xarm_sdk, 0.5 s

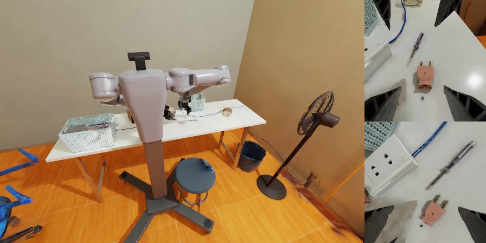R 302 -324 107, 25 -10 -96, -88 -43 -18, 78. L 300 -227 62, -6 -82 -57, -100 7 0, 52. Camera -785 19 783, 79 -24 -56, -28 -96 0
right.set_servo_cartesian([301.8, -324.0, 107.5, -169.2, -11.0, -66.2])
right.set_gripper_position(850)
left.set_servo_cartesian([300.5, -227.4, 61.5, 179.9, -55.1, -94.2])
left.set_gripper_position(560)

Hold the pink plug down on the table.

right.set_servo_cartesian([295.8, -308.2, 85.1, -174.8, -4.0, -79.6])
left.set_servo_cartesian([297.7, -238.9, 47.7, 180.0, -55.2, -95.5])
left.set_gripper_position(552)
